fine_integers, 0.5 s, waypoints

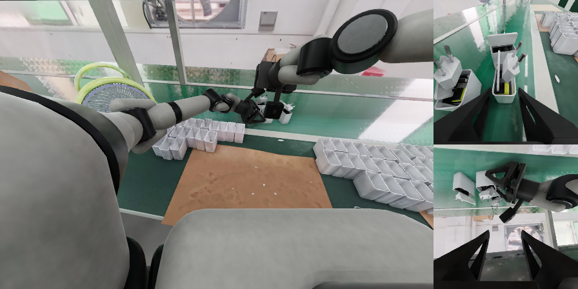R 509 -102 191, 81 -2 -59, 7 100 7, 59. L 575 -137 27, 5 -89 -45, -100 -5 -1, 50. Base. Camera 61 60 375, 70 0 -71, 0 -100 0
50945,-10191,19140,1163,21992,337,5884,57512,-13741,2676,15900,-15133,9860,4994,0,0,0

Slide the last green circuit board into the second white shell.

50945,-10189,19210,1159,21992,348,5994,57521,-11961,3033,15899,-15168,9861,5209,0,0,-13
